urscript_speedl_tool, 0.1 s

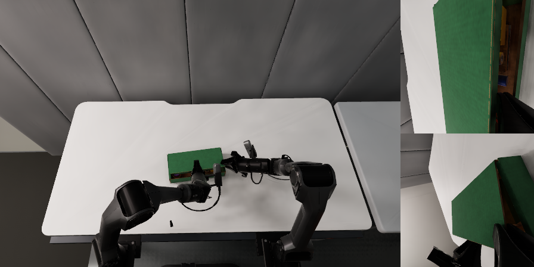R 109 938 382, -80 52 30, 42 84 -33, 7. L 1 961 344, -1 81 58, 12 58 -80, 0. Camera 1025, 1 87 49, 100 -1 0

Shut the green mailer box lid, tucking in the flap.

speedl(in_tool([0.000, 0.000, 0.000, 0.00, 0.00, 0.00]), a=5) # right
rq_move(255) # right
speedl(in_tool([-0.005, -0.005, 0.003, 0.00, 0.00, 0.00]), a=5) # left
rq_move(255) # left
